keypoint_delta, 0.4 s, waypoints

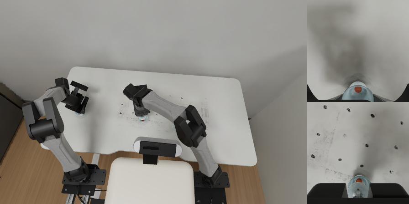R -40 872 412, -4 95 32, 98 -2 18, 5. L -414 914 458, 14 95 29, 91 -2 -41, 53. Camera 954, 2 87 50, 100 -3 0

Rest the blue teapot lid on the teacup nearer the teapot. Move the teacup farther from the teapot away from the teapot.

R502507501505500501495501499 L500500501490500503509500495
